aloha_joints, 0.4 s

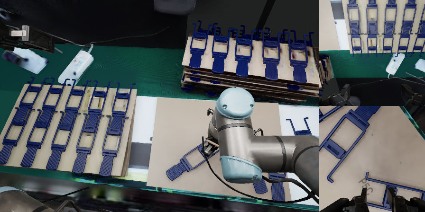R joints 96 -92 142 -140 -90 -47, 324 -109 48, 0 0 -100, -80 60 0, 40. L joints 72 -126 112 -104 -83 -15, 374 332 440, 48 -1 -88, 1 100 -1, 88. Camera 82 0 779, 46 11 -88, 12 -99 -6
[1.264, -2.201, 1.958, -1.808, -1.443, -0.263, 1.00, 1.672, -1.600, 2.472, -2.443, -1.571, -0.826, 0.45]

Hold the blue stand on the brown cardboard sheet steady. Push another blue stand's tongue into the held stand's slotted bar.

[1.264, -2.201, 1.958, -1.808, -1.443, -0.263, 1.00, 1.512, -1.621, 2.493, -2.442, -1.571, -1.391, 0.46]
